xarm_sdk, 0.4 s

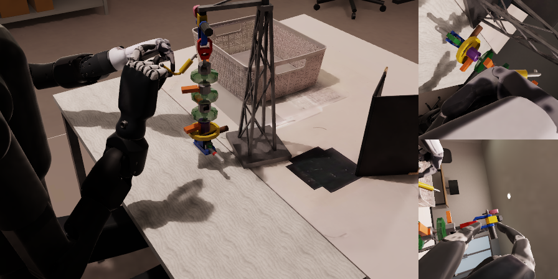R 348 3 307, 81 48 35, -30 -18 94, 24, tips 6 95 170, 8 142 179, -12 101 122, -23 102 121, -37 101 123. L 434 126 188, 20 -91 -36, 63 -16 76, 4, tips 29 117 161, 30 148 164, 30 111 106, 50 114 101, 65 118 97. Camera 47 -779 683, 39 72 -58, 88 -48 -1
right.set_servo_cartesian([347.5, 2.8, 306.6, 69.8, -0.2, 120.5])
right.set_gripper_position(216)
right.move_thumb(6.2, 95.5, 169.6)
right.move_index(8.2, 142.1, 178.8)
right.move_middle(-12.3, 101.2, 122.2)
right.move_ring(-23.1, 101.7, 121.4)
right.move_little(-36.9, 101.0, 123.2)
left.set_servo_cartesian([434.1, 126.1, 187.5, 115.3, 32.7, 26.6])
left.set_gripper_position(36)
left.move_thumb(28.7, 116.7, 160.5)
left.move_index(30.3, 147.9, 164.0)
left.move_middle(30.1, 111.3, 106.4)
left.move_ring(49.6, 114.1, 101.2)
left.move_little(65.3, 117.7, 96.8)

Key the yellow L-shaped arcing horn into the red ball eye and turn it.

right.set_gripper_position(285)
right.move_thumb(6.2, 96.1, 169.4)
right.move_middle(-12.3, 101.2, 122.0)
left.set_servo_cartesian([405.9, 111.4, 215.4, 95.3, 41.7, 12.1])
left.set_gripper_position(0)
left.move_thumb(28.7, 116.5, 160.6)
left.move_index(30.3, 148.0, 164.0)
left.move_middle(30.1, 111.3, 106.3)
